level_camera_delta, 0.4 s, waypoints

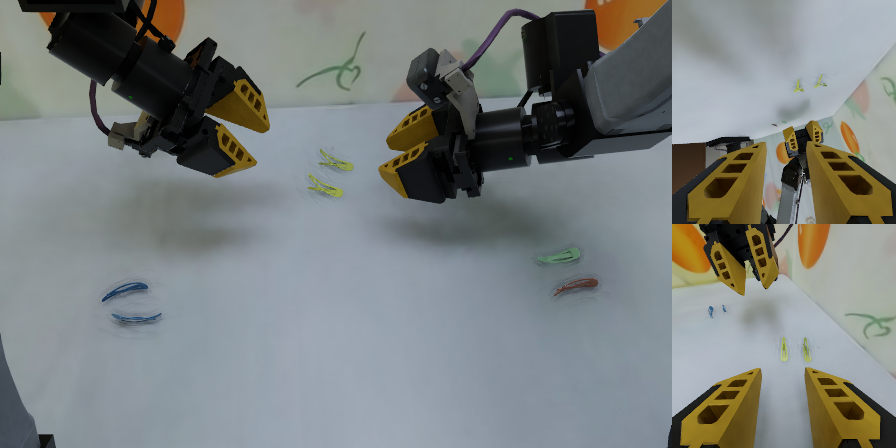R 61 459 490, -90 38 21, 23 2 97, 39. L -82 428 475, 73 69 0, 23 -24 94, 35. Camera 530, 0 76 65, 100 0 0

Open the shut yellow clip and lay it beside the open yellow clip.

done
